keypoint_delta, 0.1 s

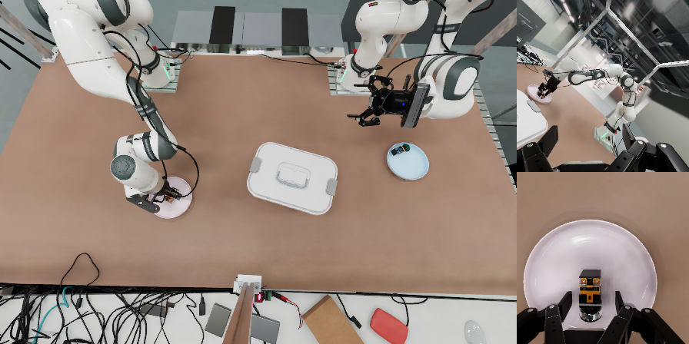R -377 907 214, -1 100 2, -90 -1 43, 66. L 293 556 430, -100 -1 4, 3 -70 71, 89. Camera 933, 0 95 33, 100 0 0

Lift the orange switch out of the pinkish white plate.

R501506497505499496497500500
